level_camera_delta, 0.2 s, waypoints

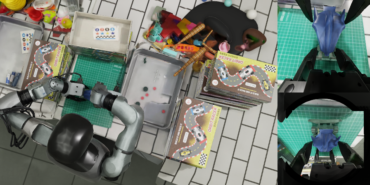R -166 1208 151, -14 99 3, -23 0 -97, 70. L -228 1240 166, 65 75 -13, -19 -1 -98, 47. Camera 1256, 0 99 14, 100 0 0

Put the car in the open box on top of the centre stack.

R503513501499500497484 L500500500500501500489
